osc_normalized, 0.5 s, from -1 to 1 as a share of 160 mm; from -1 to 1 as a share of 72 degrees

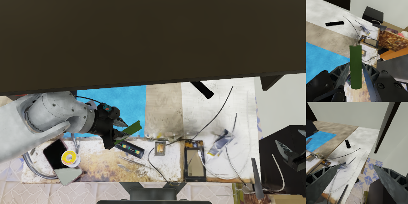R 247 -404 182, 73 31 -61, 38 -93 -2, 82. L 272 89 151, 4 -60 -80, -94 -30 18, 31. Camera 93 2 837, 38 0 -93, 0 -100 0

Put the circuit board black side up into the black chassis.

[0.011, 0.045, 0.001, 0.033, 0.013, 0.006, -0.99, 0.027, 0.001, 0.139, -0.090, 0.133, 0.196, 0.32]
